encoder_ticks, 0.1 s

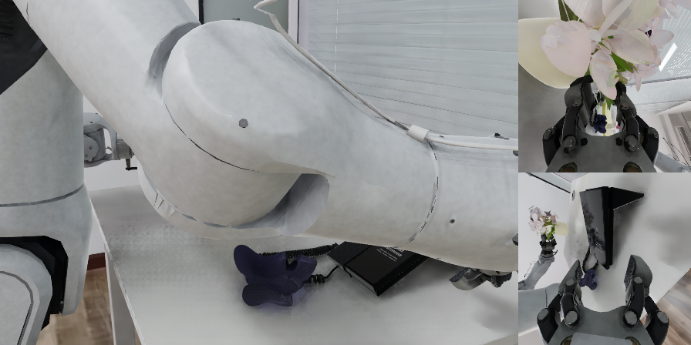R joints -51 -44 60 -54 15 -35 72, 473 -285 101, 26 84 -48, 34 -54 -77, 73. L joints 126 -79 -98 -107 -5 -29 -20, 318 257 137, 94 -33 -3, -3 -18 98, 31. Camera 9 -720 379, 39 87 -29, 91 -41 0
1467,1546,2733,1431,2223,1648,2865,73,3476,1144,931,831,1995,1716,1817,31

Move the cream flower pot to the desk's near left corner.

1467,1546,2733,1431,2223,1648,2865,74,3581,1178,887,830,1934,1629,1774,16
